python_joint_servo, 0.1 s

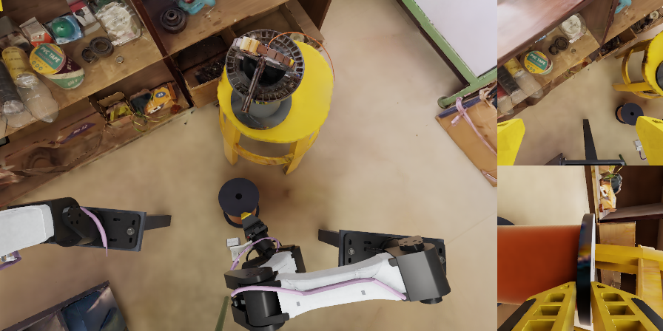R joints 109 194 67 75 59 -34, 43 -1 187, 71 58 -40, 41 12 90, 12. L joints 13 78 97 -84 6 10, 273 355 785, 43 0 -90, 2 -100 1, 94. Camera 57 -12 1041, 18 2 -98, 9 -100 0
right.servo_j([1.903, 3.382, 1.175, 1.316, 1.033, -0.586])
right.gripper.move(0.012)
left.servo_j([0.225, 1.361, 1.690, -1.469, 0.101, 0.183])
left.gripper.move(0.094)

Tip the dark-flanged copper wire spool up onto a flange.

right.servo_j([1.930, 3.435, 1.166, 1.378, 0.945, -0.617])
right.gripper.move(0.000)
